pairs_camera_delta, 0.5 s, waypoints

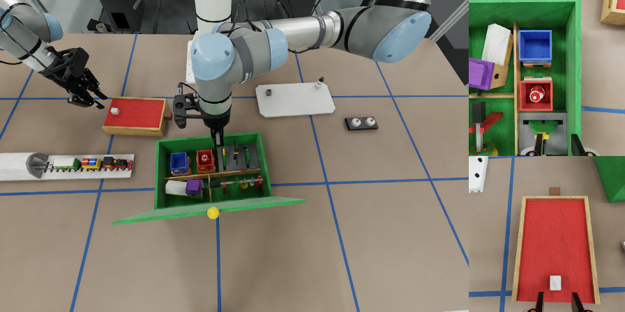R -465 -191 720, 29 40 87, -1 91 -41, 37. L -52 -53 640, -5 41 91, -11 -91 41, 38. Camera 707, 5 -42 -91

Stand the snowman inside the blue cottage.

R: position x=+0 y=+0 z=+0 grip=+1 | L: position x=+163 y=-123 z=+48 rotation rx=-0.1 ry=-0.1 rz=+0.0 grip=+1
